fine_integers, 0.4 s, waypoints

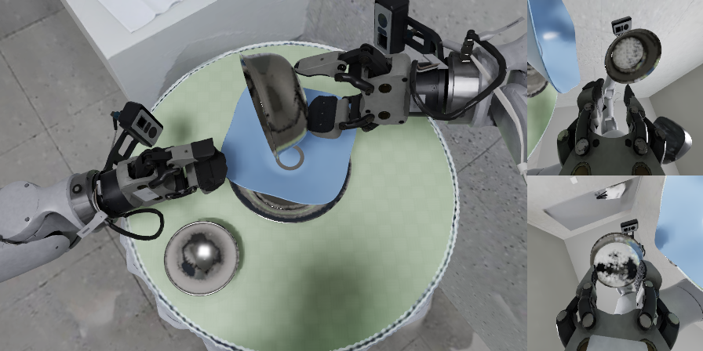R 499 13 305, -6 97 -25, -24 -26 -94, 68. L 424 113 244, 46 -86 22, 2 25 97, 32. Camera 242 11 715, 34 7 -94, 20 -98 0
49893,1266,30505,-18223,1803,2232,6848,42444,11319,24395,12921,4189,3023,3150

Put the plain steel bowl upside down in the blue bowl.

50457,1251,27605,-21755,-313,-171,2841,39592,16064,20258,16318,2571,2679,3160
